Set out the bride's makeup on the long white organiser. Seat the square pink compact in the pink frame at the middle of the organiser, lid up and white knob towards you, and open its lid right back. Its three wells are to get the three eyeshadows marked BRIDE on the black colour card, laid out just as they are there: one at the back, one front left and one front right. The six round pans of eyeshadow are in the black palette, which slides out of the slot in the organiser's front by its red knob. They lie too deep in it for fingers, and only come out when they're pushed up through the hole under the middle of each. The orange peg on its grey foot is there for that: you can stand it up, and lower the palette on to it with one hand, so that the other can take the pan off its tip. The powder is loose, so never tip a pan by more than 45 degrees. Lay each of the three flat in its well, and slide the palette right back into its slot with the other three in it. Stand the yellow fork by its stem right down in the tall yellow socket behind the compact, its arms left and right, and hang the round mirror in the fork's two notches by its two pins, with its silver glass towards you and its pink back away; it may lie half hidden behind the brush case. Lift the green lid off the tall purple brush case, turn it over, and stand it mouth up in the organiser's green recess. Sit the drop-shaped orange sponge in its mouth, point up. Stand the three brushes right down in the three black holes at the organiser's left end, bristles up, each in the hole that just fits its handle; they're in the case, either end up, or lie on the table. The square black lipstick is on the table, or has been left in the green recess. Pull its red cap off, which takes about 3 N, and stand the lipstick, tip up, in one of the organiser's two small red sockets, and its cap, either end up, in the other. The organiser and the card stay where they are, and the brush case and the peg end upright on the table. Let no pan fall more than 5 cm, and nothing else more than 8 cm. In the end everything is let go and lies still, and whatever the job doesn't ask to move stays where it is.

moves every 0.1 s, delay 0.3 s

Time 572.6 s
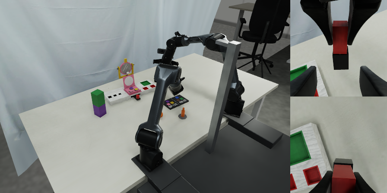C533 R530653553479595525597518515019 L531654538480522596597517516046

L492509526499501497500
L492506521
L494504515
L496503512499501500500
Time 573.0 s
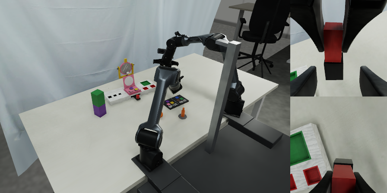C533 R530652553479594525597518515019 L531657547482522596598513516046

L497503507
L498503504
L499503502
L499503501
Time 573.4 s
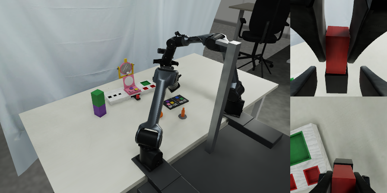C533 R530652553478594525597518515019 L530657552482522596598512516046

L499502501
L499503501
L499502501498501501466
L499501500499500501466
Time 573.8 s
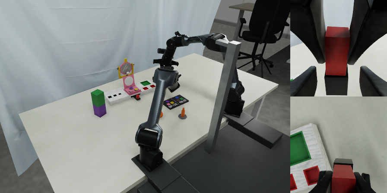C533 R530652553478594525597518515020 L530658552482522596598512516046

L500500500500500500480
L501499500500500500489
L501499500500500500489
L501500500500500500489
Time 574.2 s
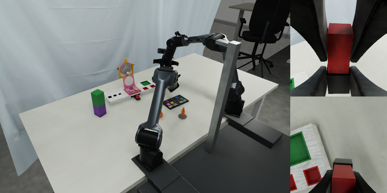C533 R530652553478594525597518515020 L529658552482523596598513515024

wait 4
R503490499
R506480499
R508474498499501499490
R509472498 L500502499
R508478499499501499490
R508484500
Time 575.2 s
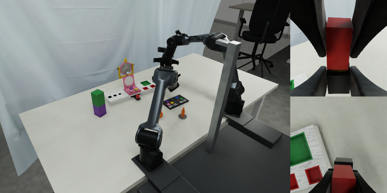C533 R531649553478594525597519515020 L529658553482523596598513515024

R507493499
R506499499
R505503498
R504504498
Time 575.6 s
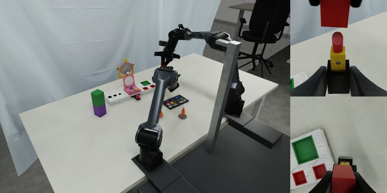C533 R531640554477593527597520515020 L529658553482523596598513515024

R504504499
R504504499
R504504499
R503504499
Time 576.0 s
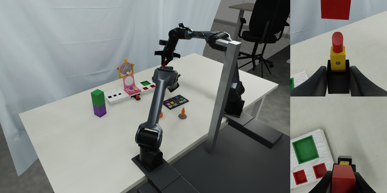C533 R532639554477594527597520515020 L529659552482523595598513515024

R501503499
R501503499
R501503500
R501503500
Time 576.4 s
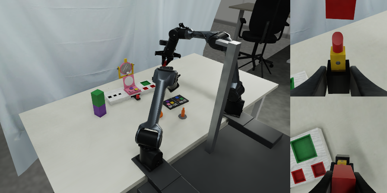C533 R533639554478594526597519515020 L529659552482524595598513515024

R500502500
R500502500
R500502500
R500502500
R500502500
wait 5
R503488499 L497493488
R506476498 L496486475501499501490
R496485498501496498490 L494480455
R485498499503491497490 L494474442
R469524492504484494490 L493475433
